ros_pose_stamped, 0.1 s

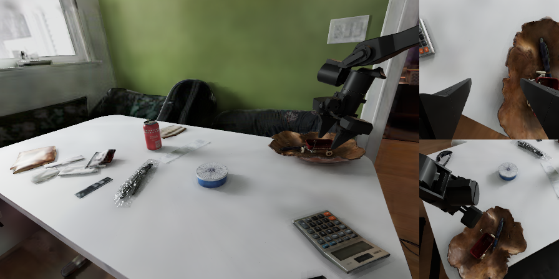R 376 -21 123, 20 22 -96, 76 -65 1, 73. Camera 156 582 378, 73 -56 -40, -62 -78 -5
pose: {position: {x: 0.3761, y: -0.0215, z: 0.1229}, orientation: {x: -0.897, y: -0.417, z: -0.137, w: 0.057}}
gripper: {position: 0.0729}

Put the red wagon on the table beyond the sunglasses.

pose: {position: {x: 0.4038, y: -0.0852, z: 0.1233}, orientation: {x: -0.902, y: -0.401, z: -0.149, w: 0.061}}
gripper: {position: 0.0735}
